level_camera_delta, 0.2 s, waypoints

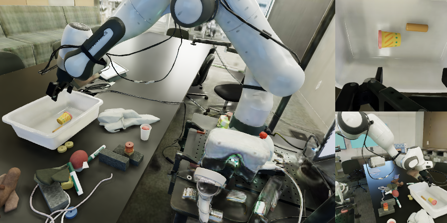R -410 457 761, -37 92 11, -31 0 -95, 83. Camera 644, 8 52 85, 99 -16 0

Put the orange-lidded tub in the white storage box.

R514510497500501498501
